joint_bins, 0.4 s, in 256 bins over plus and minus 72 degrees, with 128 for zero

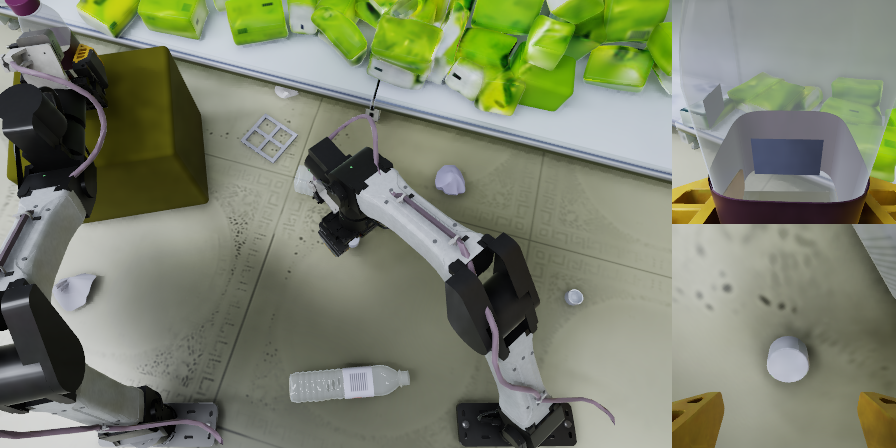R joints 39 130 110 -70 0 0, 339 -32 56, -1 0 -100, 63 -78 -1, 67. L joints 12 103 73 27 1 0, 550 422 302, 98 19 -4, 19 -98 -1, 46. Camera 58 -1 893, 34 0 -94, 0 -100 0

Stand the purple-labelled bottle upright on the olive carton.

128 128 128 128 128 128 183 128 128 128 128 128 128 49
